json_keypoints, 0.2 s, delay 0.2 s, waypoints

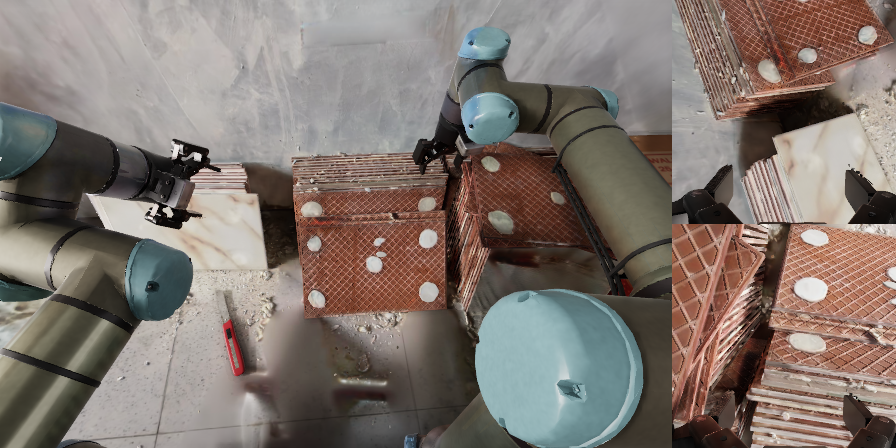R 632 -281 274, 0 -5 -100, -15 99 -5, 88. L 503 238 377, 44 -30 -85, -75 39 -53, 88. Camera 126 26 858, 52 -6 -85, -6 -100 3
{"right": {"points": [631.4, -274.4, 393.6, 639.5, -333.7, 276.5, 623.7, -227.4, 271.0]}, "left": {"points": [450.3, 274.2, 478.6, 462.1, 259.2, 348.5, 543.3, 217.2, 405.2]}}

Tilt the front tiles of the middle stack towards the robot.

{"right": {"points": [631.6, -274.5, 393.1, 640.0, -333.4, 275.9, 624.7, -227.0, 270.7]}, "left": {"points": [493.9, 234.5, 443.5, 494.6, 184.4, 322.0, 591.3, 186.7, 369.2]}}
